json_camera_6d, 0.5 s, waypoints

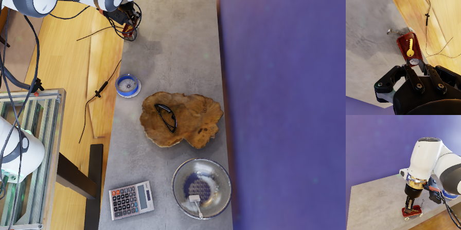R -192 -436 1212, 6 25 96, -80 -56 20, 32. Camera 937, 0 -45 -89
{"arm": {"position": [-0.192, -0.436, 1.212], "rotation": [-0.593, 0.787, -0.168, -0.802, -0.562, 0.202], "gripper": 0.032}}

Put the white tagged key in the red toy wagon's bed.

{"arm": {"position": [-0.192, -0.435, 1.211], "rotation": [-0.598, 0.783, -0.170, -0.799, -0.565, 0.207], "gripper": 0.047}}
